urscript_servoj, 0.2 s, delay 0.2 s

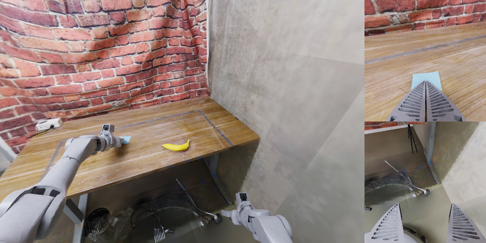R joints -68 -1 -1 -101 0 -53 -1, 439 -232 -212, 50 -1 -86, 1 -100 2, 119. L joints 21 31 8 -58 -23 35 -12, 779 438 18, 79 0 -61, -1 -100 0, 0. Base. Camera 49 23 643, 83 2 -56, 1 -100 -3
servoj([-1.1812, -0.0116, -0.0146, -1.7702, -0.0047, -0.9310, -0.0130]) # right
rq_move(2) # right
servoj([0.3677, 0.5327, 0.1427, -1.0209, -0.4085, 0.6027, -0.2045]) # left
rq_move(255) # left
set_base([0.000, 0.000, 0.0000])

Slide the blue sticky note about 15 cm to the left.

rq_move(1) # right
servoj([0.3819, 0.5661, 0.1312, -1.0147, -0.4123, 0.5899, -0.2397]) # left
set_base([0.000, 0.000, -0.0002])
